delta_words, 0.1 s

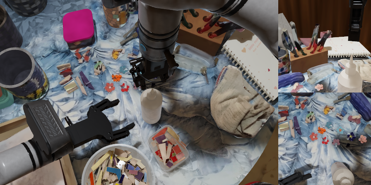R 28 546 230, 0 100 1, 93 0 36, 38. L -42 644 183, 76 42 49, 54 0 -84, 61. Camera 797, 0 94 35, 100 0 0

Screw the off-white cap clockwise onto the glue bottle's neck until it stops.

done
